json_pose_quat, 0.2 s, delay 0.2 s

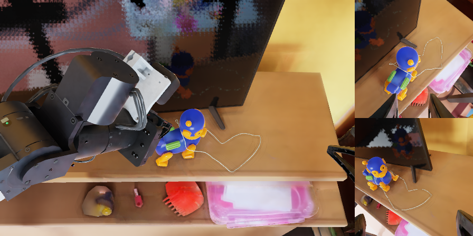R 244 -312 216, 64 65 -41, 57 -76 -32, 85. L 263 10 247, 47 -55 -69, -68 -72 11, 30. Camera 8 3 721, 48 -4 -87, -2 -100 4
{"right": {"position": [0.244, -0.312, 0.216], "rotation": [0.294, -0.821, -0.182, -0.454], "gripper": 0.085}, "left": {"position": [0.263, 0.010, 0.247], "rotation": [0.190, 0.861, -0.321, 0.346], "gripper": 0.030}}

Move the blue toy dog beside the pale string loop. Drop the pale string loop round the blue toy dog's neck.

{"left": {"position": [0.256, 0.034, 0.257], "rotation": [0.186, 0.851, -0.334, 0.359]}}
